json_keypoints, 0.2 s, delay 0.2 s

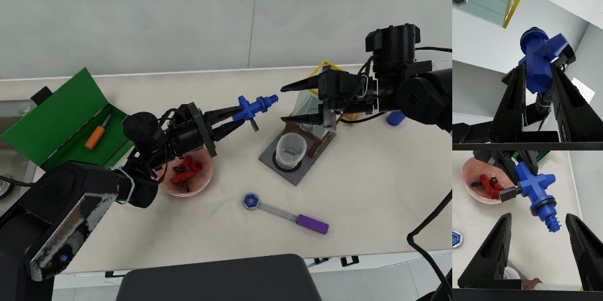R 413 -148 291, 29 86 -43, 91 -10 41, 45. L 422 -54 250, 31 -94 12, 38 24 89, 20. Camera 98 -2 722, 47 -4 -88, -9 -100 0
{"right": {"points": [378.4, -250.7, 342.4, 383.3, -144.8, 277.5, 442.4, -151.1, 304.4]}, "left": {"points": [384.5, 59.2, 235.7, 429.9, -49.0, 267.7, 414.7, -58.6, 232.0]}}

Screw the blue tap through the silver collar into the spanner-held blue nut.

{"right": {"points": [351.5, -256.6, 321.4, 357.7, -148.3, 260.4, 418.8, -173.1, 258.2]}, "left": {"points": [318.4, -21.0, 172.5, 391.8, -115.5, 187.0, 387.3, -119.7, 168.0]}}
